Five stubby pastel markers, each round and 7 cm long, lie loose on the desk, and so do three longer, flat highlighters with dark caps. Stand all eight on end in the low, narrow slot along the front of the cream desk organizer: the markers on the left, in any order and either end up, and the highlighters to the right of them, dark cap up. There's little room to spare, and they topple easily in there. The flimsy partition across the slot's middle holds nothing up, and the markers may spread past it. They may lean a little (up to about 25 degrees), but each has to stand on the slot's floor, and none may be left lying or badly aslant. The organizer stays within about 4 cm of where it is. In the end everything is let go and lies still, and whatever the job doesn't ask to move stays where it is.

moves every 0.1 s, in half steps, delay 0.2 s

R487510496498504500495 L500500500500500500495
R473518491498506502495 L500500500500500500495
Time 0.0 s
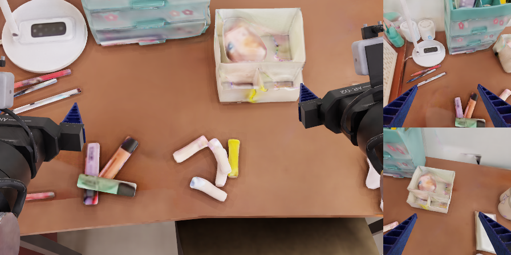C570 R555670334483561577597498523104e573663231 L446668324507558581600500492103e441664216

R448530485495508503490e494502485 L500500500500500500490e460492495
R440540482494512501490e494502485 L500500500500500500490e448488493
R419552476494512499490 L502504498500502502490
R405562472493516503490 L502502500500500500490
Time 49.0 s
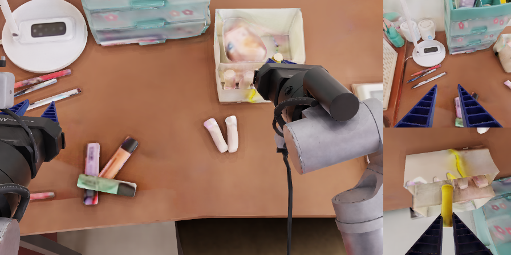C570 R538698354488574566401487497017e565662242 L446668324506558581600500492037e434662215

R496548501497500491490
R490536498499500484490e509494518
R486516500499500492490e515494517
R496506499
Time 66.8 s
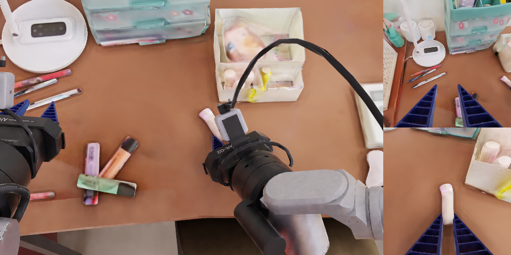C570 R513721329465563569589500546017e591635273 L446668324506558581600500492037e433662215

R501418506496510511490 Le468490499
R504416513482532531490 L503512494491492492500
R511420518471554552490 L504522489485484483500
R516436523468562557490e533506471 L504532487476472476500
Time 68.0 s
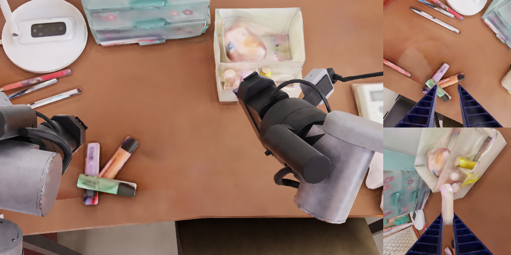C570 R521692339475570567529572437017e600639261 L452691313497592539566472570037e436657236

R523492520474572558490 L478582454451412504500e453432575
R523492522476572557490 L474562465462432508500e480454555
R523494520478574555490 L476536484478460510500
R521494520478574555490e427548463 L483514495493480507500
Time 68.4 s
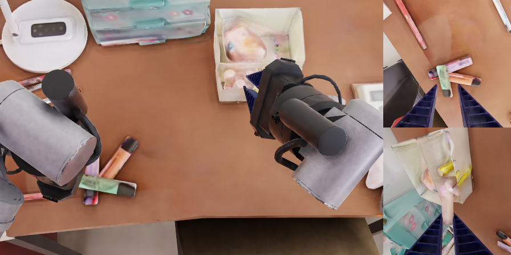C570 R526690344479573565461555426017e592650253 L453705305489599506523497597037e425648247

R521496518478572557490e422542468 L486504500499492504500
R523496520480572555490 L484502501e468472511
R521498518483570550490 L484502501e461466514
R514496515487558542490 L477500502501496506500
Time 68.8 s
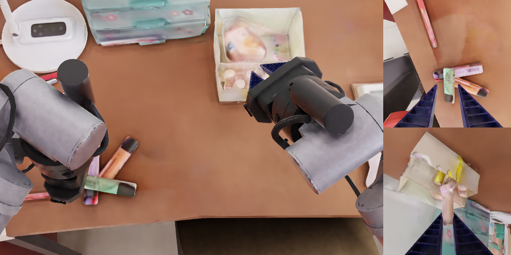C570 R531689348484575564411518457017e579658247 L454707304488599501516501599037e425646250

R512498512488548536490e476500508 L484500501
R510496510492536525490e499494516 L490502498
R505494509495522515490 L492500499e469464513
R499496504499510508490 L496500499e471466513
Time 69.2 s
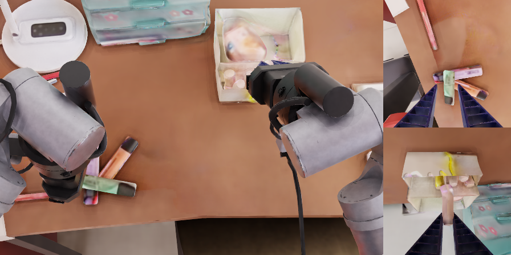C570 R534688350488577563401490493017e570660246 L451706304486599502515501599037e422642252

R500498502 L493498503
hold
Re507498505
Re507498505
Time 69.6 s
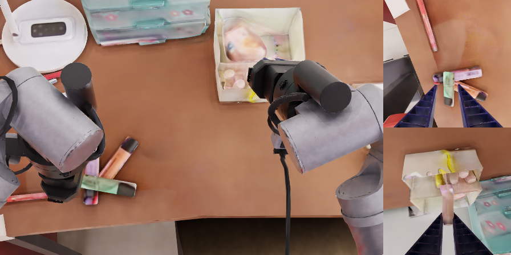C570 R534688351488577563401487497017e570660247 L451706304485599502515500599037e419640253

R496498501
R496496501
hold
hold
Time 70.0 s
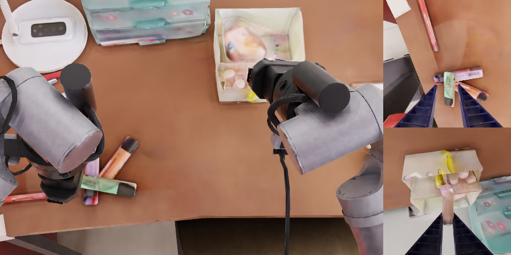C570 R534688351488577563401487498017e571660247 L451706304485599501515501599037e419639253

hold
hold
R500516500 L516504501513492496500
R500532500 L535510500525484494500
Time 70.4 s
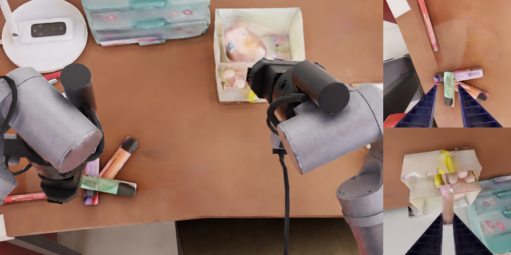C570 R534688351488577563401486497017e571660247 L451706304485599501515501599037e418640252

R505552497 L540522493528486493500
R503560494e531498495 L542532493524488492500e491518468
R503564494e535496498 L528544493511492496500e496510485
R503564494 L511548494
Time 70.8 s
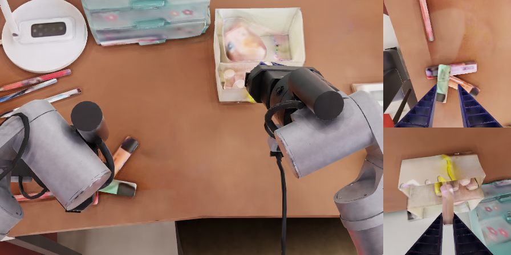C570 R533695351487576563401486497017e571660246 L457709305488598517503483599037e418643247

R499548494497500491490 L503544494
R497536493499500484490 L503538494
R492514499500500490490e502496513 L501522496
R496506499e512494512 L501508496
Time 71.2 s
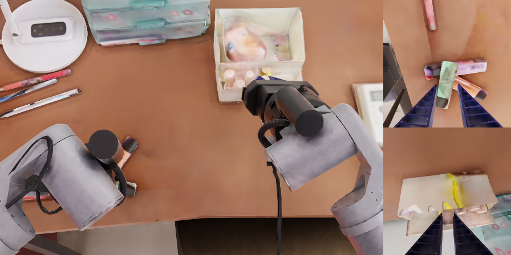C570 R534705351491577563400490497017e574660245 L460718304489597520501480598037e418645245

hold
hold
hold
hold
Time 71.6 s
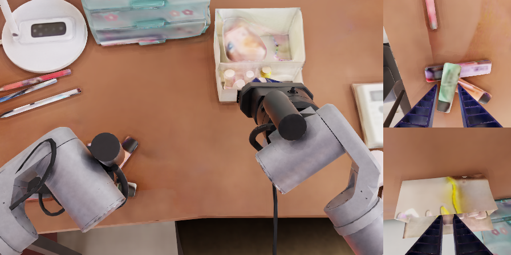C570 R533707350493578563400493498017e575659247 L460720304489597520501480598037e419646245

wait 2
R500500500500500500514 L500500500500500500492
R498500500500500500508 L500500500500500500492
L500500500500500500484
L500500500500500500484
L500500500500500500486
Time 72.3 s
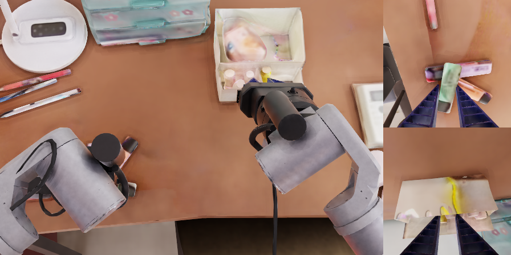C570 R533707350493578563400493498025e575659247 L460720304489597520501480598023e419646245

L500500500500500500486
L500500500500500500492
L500500500500500500492
R500482500 L500484500500500500492
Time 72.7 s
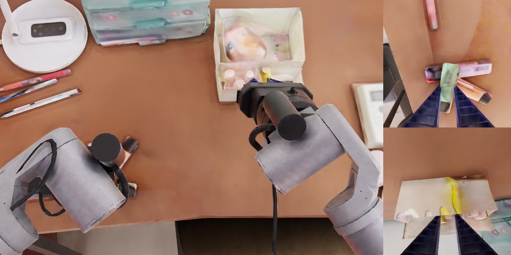C570 R533707350493578563400493498025e575659247 L460720304489597520501480598023e419646245

R500466500 L500466500
R494444497503488492500 L509442510509498497490
R492434488504478487500e535484518 L516428515513494494490
R478442474511456471500e550482515 L543426534532484481490
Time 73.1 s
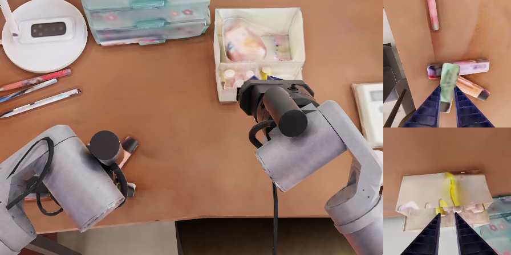C570 R533701350493578562400496494025e577658249 L460714304489597521500479598023e418645244

R468454464516436456500 L568428552550476468490
R461464453514428452500 L587440551558476457490
R461462453517426448500 L596448555561476452490
R462462451519428446500e538474517 L593456548553484450490
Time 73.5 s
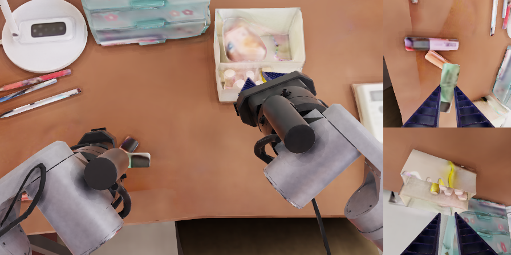C570 R527690343488575565414525455025e586654252 L472699315502585552477450583023e418648238

R460462451519428446500e529474519 L588462543549492452490
R459462452521430447500 L567470538539496460490
R461462453523432447500 L556482528528500468490e549532452
R461466453523434449500 L538484525520500477490e542524467
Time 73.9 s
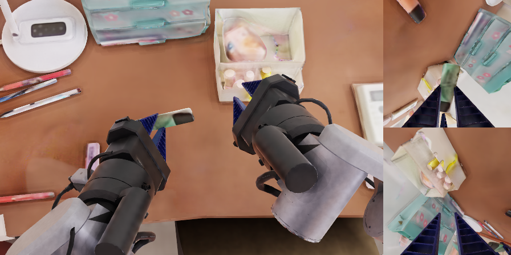C570 R520684334483571568458557429025e594648256 L489690325520558579452436560023e424656225

R465466455525438449500 L523492518513500484490
R472470463522448457500e497478528 L510496510505500493490
R475474469518458465500e492486521
R482484477512472476500
